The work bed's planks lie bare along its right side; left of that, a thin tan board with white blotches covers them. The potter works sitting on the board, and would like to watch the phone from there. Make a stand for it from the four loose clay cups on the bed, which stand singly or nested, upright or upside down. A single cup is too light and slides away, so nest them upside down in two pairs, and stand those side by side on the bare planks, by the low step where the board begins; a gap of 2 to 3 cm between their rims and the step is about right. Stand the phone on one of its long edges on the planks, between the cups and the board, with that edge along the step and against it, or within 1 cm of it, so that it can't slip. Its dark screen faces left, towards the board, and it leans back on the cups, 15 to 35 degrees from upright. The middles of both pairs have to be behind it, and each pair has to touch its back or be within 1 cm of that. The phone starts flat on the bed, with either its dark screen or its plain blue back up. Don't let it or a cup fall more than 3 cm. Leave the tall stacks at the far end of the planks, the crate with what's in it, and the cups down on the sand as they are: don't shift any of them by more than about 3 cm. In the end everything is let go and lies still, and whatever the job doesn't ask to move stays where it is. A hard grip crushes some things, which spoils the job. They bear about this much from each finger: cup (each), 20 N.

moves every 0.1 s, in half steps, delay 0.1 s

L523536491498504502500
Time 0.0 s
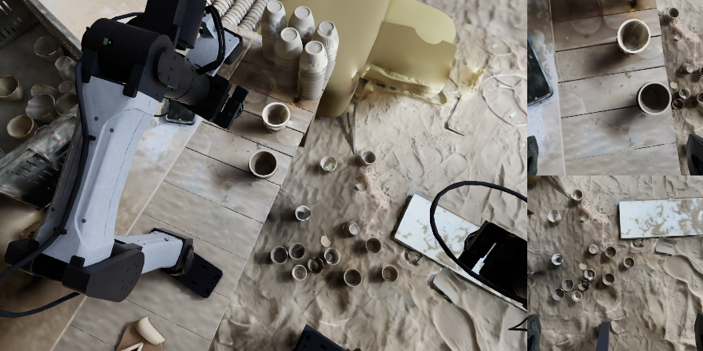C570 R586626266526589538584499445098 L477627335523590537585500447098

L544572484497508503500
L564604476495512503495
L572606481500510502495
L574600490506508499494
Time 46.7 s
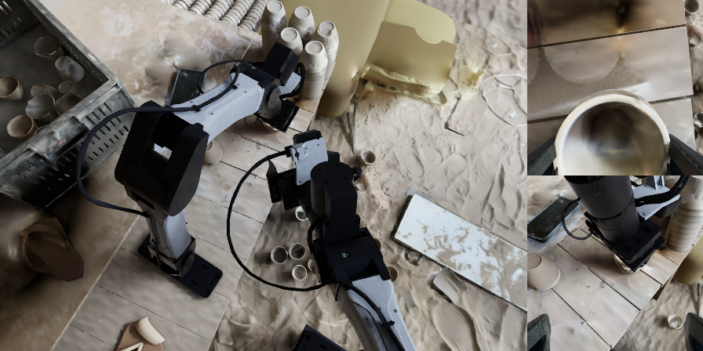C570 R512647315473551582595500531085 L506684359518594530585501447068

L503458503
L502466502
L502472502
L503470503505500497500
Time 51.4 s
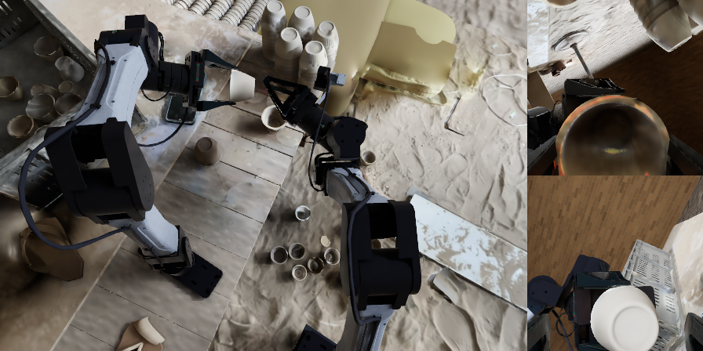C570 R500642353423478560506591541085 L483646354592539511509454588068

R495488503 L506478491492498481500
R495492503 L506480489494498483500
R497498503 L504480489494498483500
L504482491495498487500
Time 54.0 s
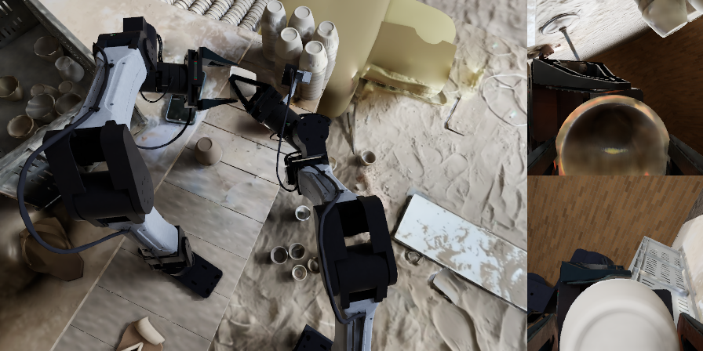C570 R484642354423476559505590543075 L484643353594531511503456590068

R500502500500500498494
R500502500500500500494
R500500500500500500494
R502500500500500500495
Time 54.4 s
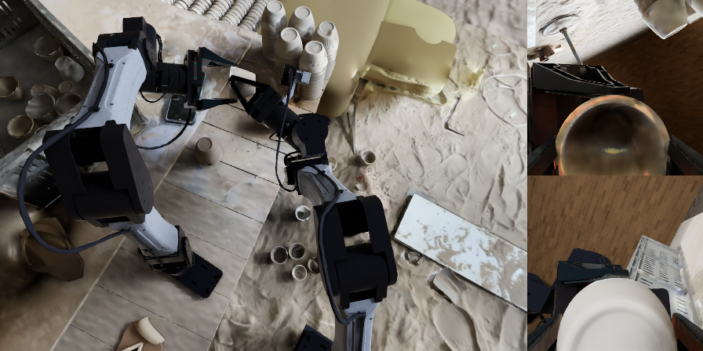C570 R483642354423477559505590543068 L484643353594532512504457590068

hold
hold
hold
R502500500500500500507
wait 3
L502500500500500498521
L502500500500500498521
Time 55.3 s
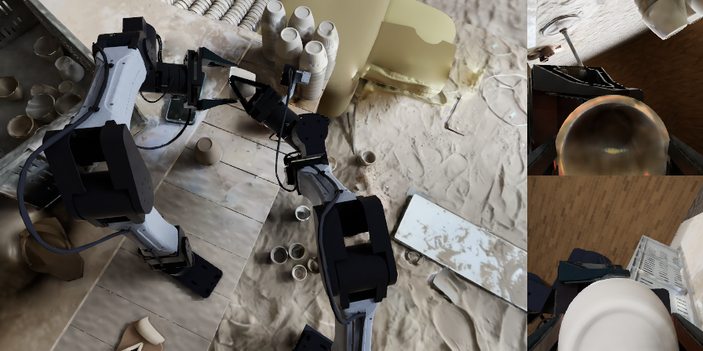C570 R483642354423477559505590543066 L484643353594532512504457590072

L502500500500500498512
hold
hold
hold
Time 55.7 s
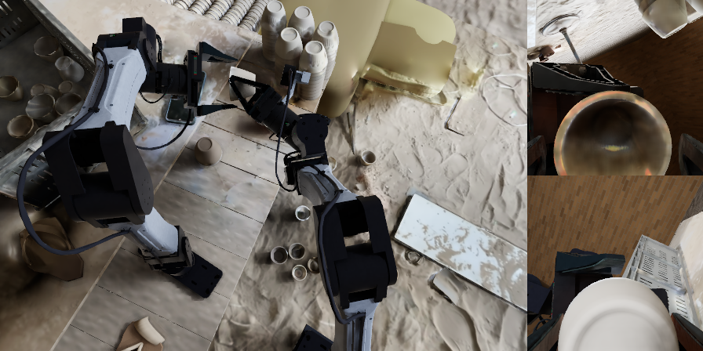C570 R483642354423477559505590542066 L484643353594531512503456590088

hold
hold
R525498495502500498500 L488498501
R551500491501498496500 L477496497500500502500
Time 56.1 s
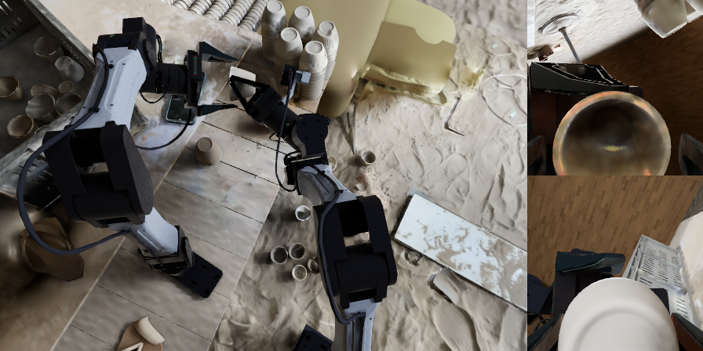C570 R483643354423477559505591542066 L484643353594531512503456590088

R542510477504494481500 L448496485507496513500
R525512464509492467500 L421498476515492523500
R476514444515484448500 L390510456525486540500
R435512428520478432500 L370512438533486556500
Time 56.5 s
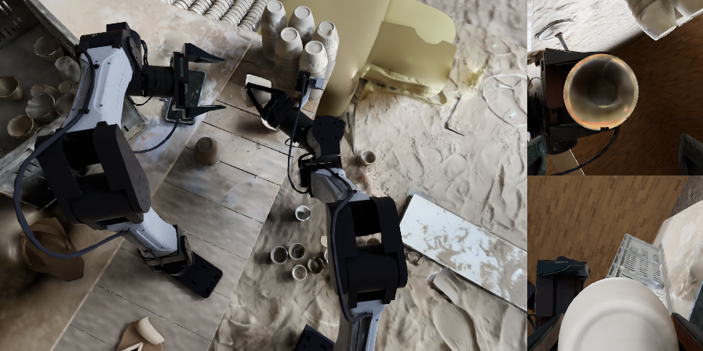C570 R491650353422486561514591540066 L476642352593533518500453588088

R416518422522474424500 L360516422537484566500
R413536418519474418500 L358526418535486570500
R420558421515476417500 L357536416532488571500
R428574423512478414500 L356538418530488571500
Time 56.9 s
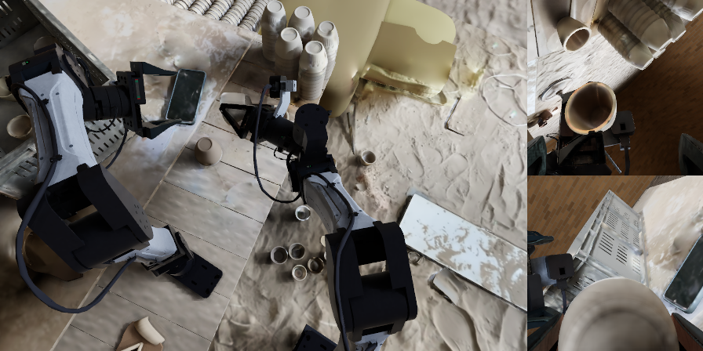C570 R481650345415505552536579550066 L456640343579549538501437578088

R435572428512482414500 L356536420530490573500
R438560431516482413500 L358532420530492573500
R443544434518482414500 L372528427527494568500
R445538436521482416500 L386526436521498561500
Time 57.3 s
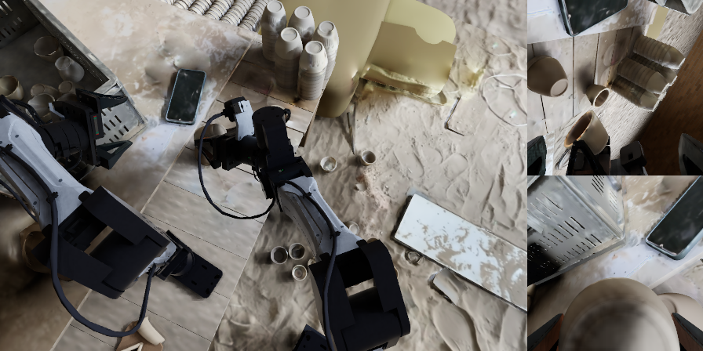C570 R466666332420543542560554560066 L429643331549562561513425565088

R450536439521484416500 L425524457514504546500
R454538438519484416500 L455518473508508535500
R467546450517488425500 L481514486501510524500
R479562461512490434500 L490512490497508517500
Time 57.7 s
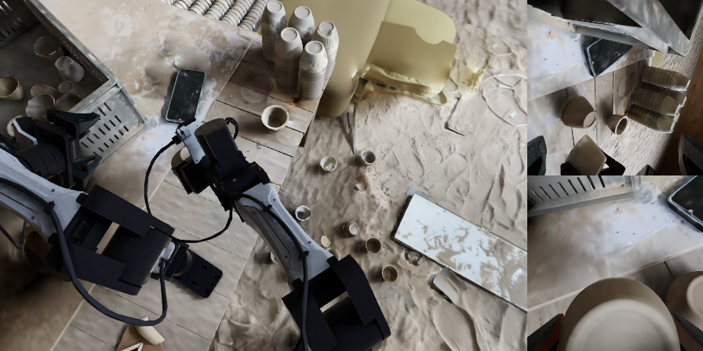C570 R453671321437567539567522571066 L418645324535564569525423559088

R502574479506498452500 L490510492497506513500
R514574489501502465500 L490512492496504511500
R518540500500504482500 L490512492494504509500
R513516501502502489500 L490512492493504508500
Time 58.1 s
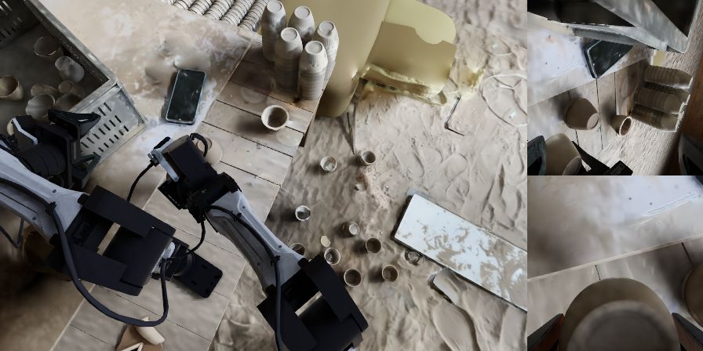C570 R450681317451578540566503575066 L417645324535564569528423557088

R510508498 L492510491495502507500
R507508496 L492506493
R507508496 L495504497
R505508495
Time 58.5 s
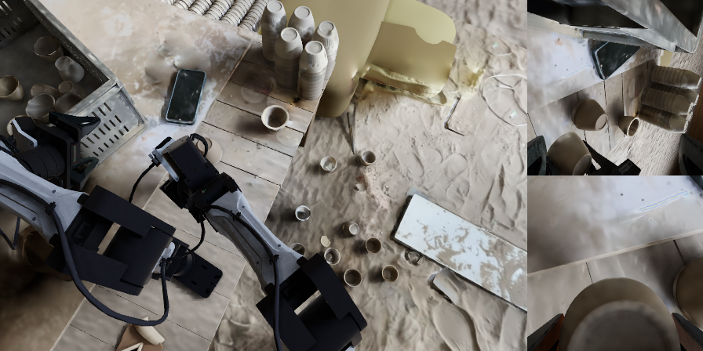C570 R451681317453578541567501574066 L416646323533566567532425558088

R505508495
R505506495
R503506495
R503504495
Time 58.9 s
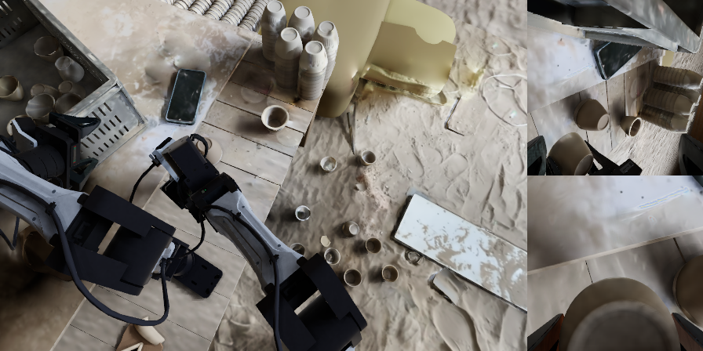C570 R451682317454579541567501574066 L416646323533567567532426559088

R502504498
hold
hold
hold
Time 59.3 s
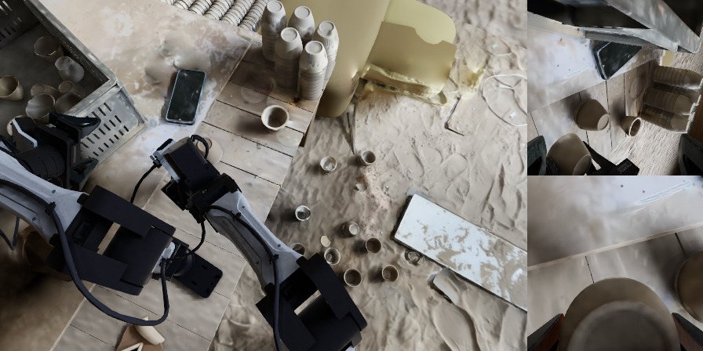C570 R452682316455580540567501574066 L416646323533567567532426559088

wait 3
R491530508
R485562516
R483580516
R486582513
R490546510
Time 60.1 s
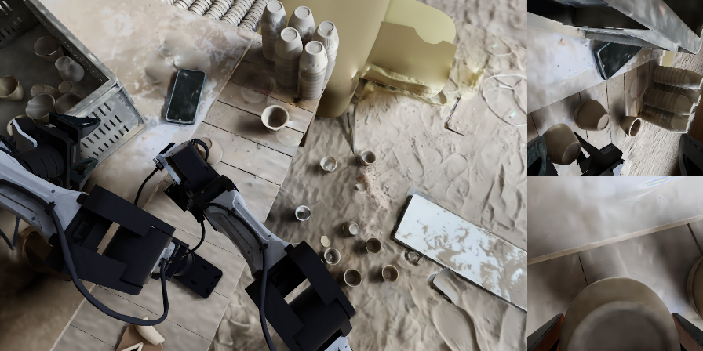C570 R451690317456581539567501574066 L416646323533567567532426559088

R487514515508502507500
R486496513508502507500
R490498510505500505500
R493500506
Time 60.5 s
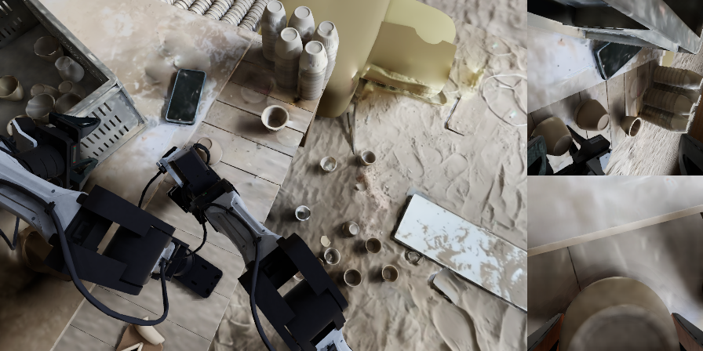C570 R450697318456581539567501574066 L416646323533567567532426559088

R493502504
R495502503503500503514
R495502503503502503513
R497502503500502502508
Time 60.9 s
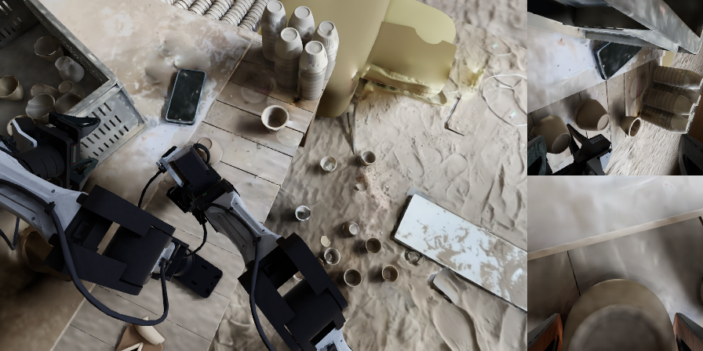C570 R450696319455580540567500574071 L416646323533567567532426559088

hold
hold
hold
R510466488 L545508517503518512500
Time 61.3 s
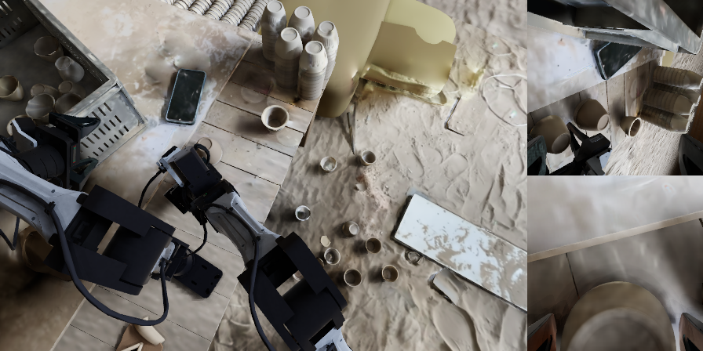C570 R450697319455579541567501574078 L416646323533567567532426559088

R522434479 L587520534503538526500
R538400469502502500500 L629530548504554540500
R550366467505502503500 L635536549506556548500
R579356477512512508500 L622538552507552554500
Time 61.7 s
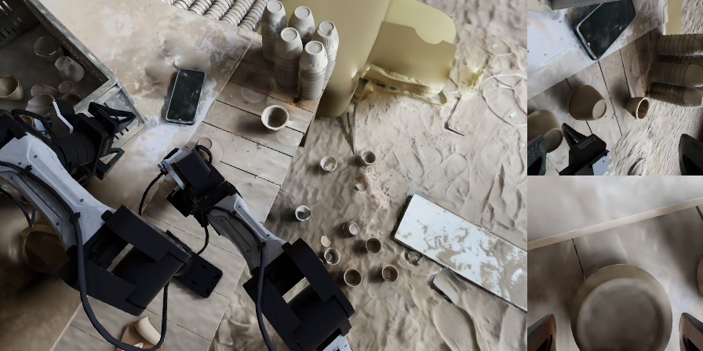C570 R452695316456581539567501574078 L430648328541568561547427549088

R605370484516520509500 L609544559508548556500
R640396493519532510500 L602546566508546558500
R649406501521538512500 L601544570513544559500
R649402507526540515505 L598542577515542558500
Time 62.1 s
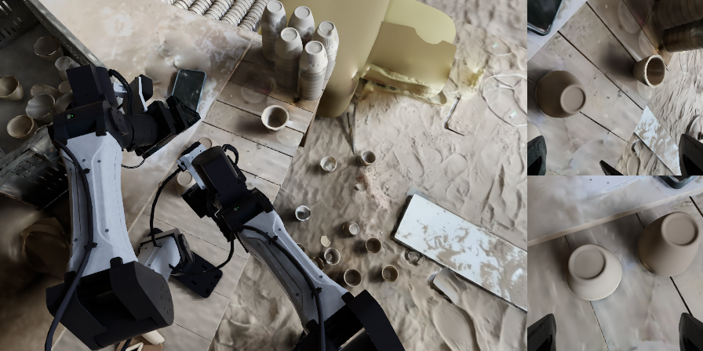C570 R465675313455576548573499569078 L456653335546576546577440521088

R644390512530542518505 L597544581516542558500
R642384515535542519500 L598536587521544559500
R642386513535540519500 L604524592527546558500
R631398509530536518500 L608518593530550555500
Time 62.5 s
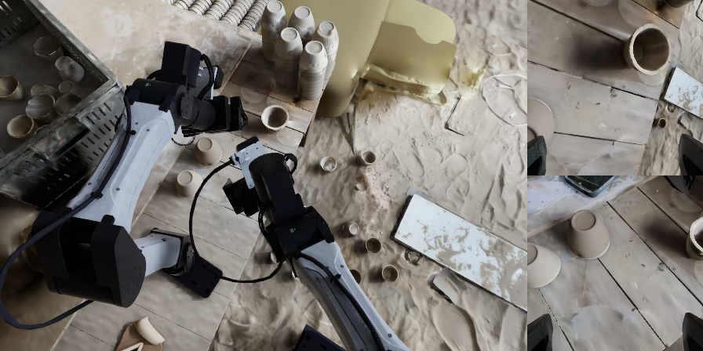C570 R490663313463567565586498550083 L479663342539587531592461491088

R616410506528532515500 L610520593528554555500
R574434503521520512500 L593532582525550550500
R541454499514512507500 L578542569524544544500
R516472497509504504500 L536544545518528535500
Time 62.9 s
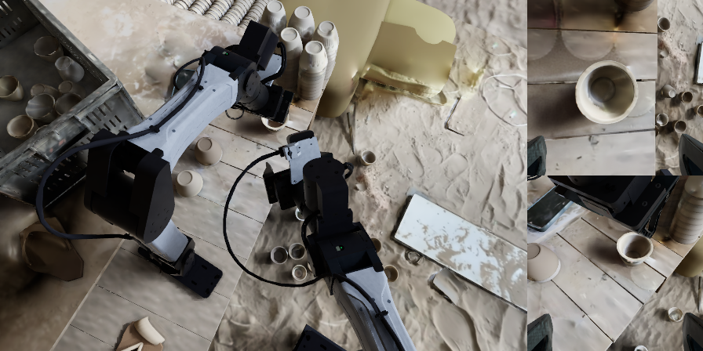C570 R511650315474555580595499531083 L503669355528592527589486456088

R505478495507500505500 L509538533516516525500
R503478495507500503500 L492518528516506515500
R501476496507500503500 L489502527516502509500
R501476496509500502500 L490502521512502508500
